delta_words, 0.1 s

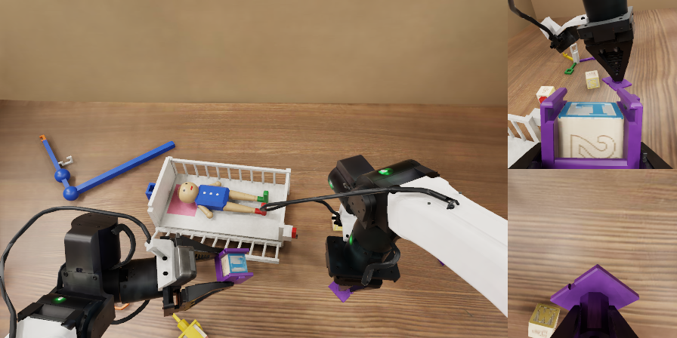R 133 611 219, -12 98 -13, 99 11 -6, 15. L -67 533 216, 96 21 20, 17 13 -98, 42. Camera 703, -3 80 61, 100 4 0

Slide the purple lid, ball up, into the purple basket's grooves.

R left 21 up 38 away 9 tipaway 3 cw 3 tipleft 8 close 15 L up 14 away 7 tipaway 5 close 12
